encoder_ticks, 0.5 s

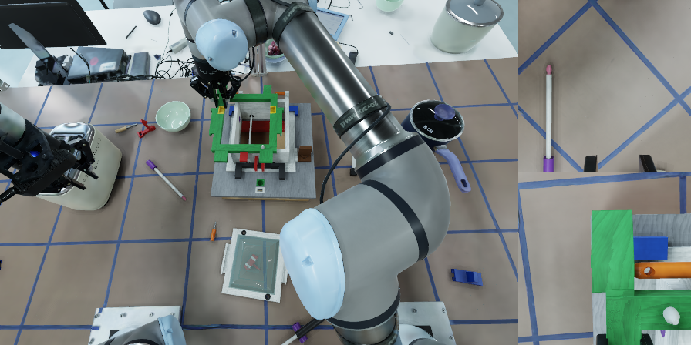R joints 116 -43 35 -82 -89 30, 656 105 250, -2 2 -100, -6 -100 -2, 20. L joints -70 -73 -104 -93 90 152, 392 373 334, 0 0 -100, -76 65 0, 28. Camera 182 -28 795, 41 4 -91, -2 -100 -6
3371,1553,2451,1113,1034,2387,20,1252,1215,864,992,3072,3775,28

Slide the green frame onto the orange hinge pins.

3367,1544,2467,1106,1034,2383,0,1252,1215,864,992,3072,3775,27
